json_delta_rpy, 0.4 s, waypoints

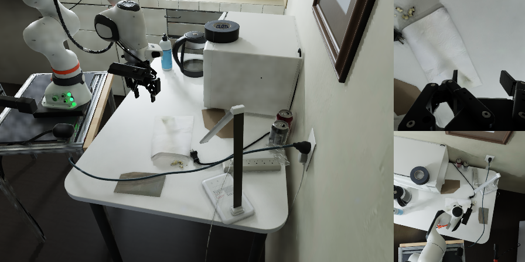R 362 -250 189, 1 -1 -100, -88 48 -2, 70. Camera 497 -1176 795, 5 76 -64, 100 -7 0

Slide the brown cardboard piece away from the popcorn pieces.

{"arm": {"position": {"x": -18.6, "y": -166.4, "z": -47.8}, "rotation": {"roll": 0.5, "pitch": 0.9, "yaw": 14.0}}}
